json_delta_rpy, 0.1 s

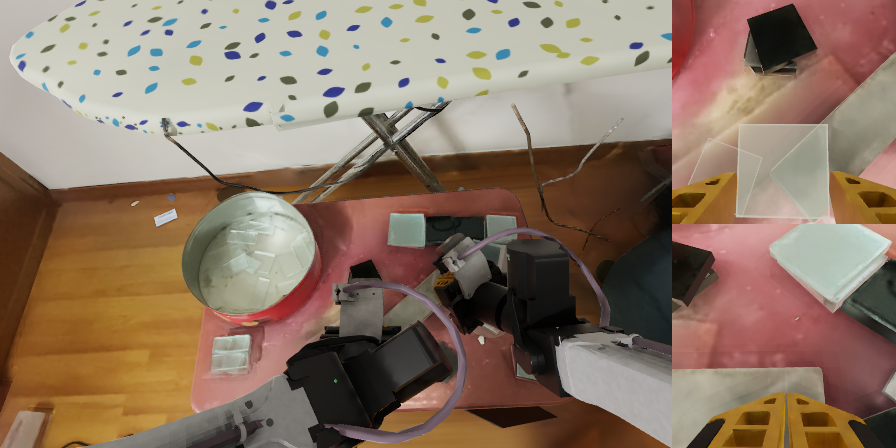R 359 -50 32, 48 59 -65, 78 -63 0, 0. L 248 61 67, 60 7 -80, 17 -98 4, 46. Camera 108 20 621, 49 18 -85, 20 -98 -10

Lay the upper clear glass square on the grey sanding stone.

{"right": {"position": {"x": 0.1, "y": 0.1, "z": -2.2}}, "left": {"position": {"x": 1.7, "y": -6.2, "z": -6.7}, "rotation": {"roll": 0.1, "pitch": -0.3, "yaw": 0.1}, "grip": 0.43}}
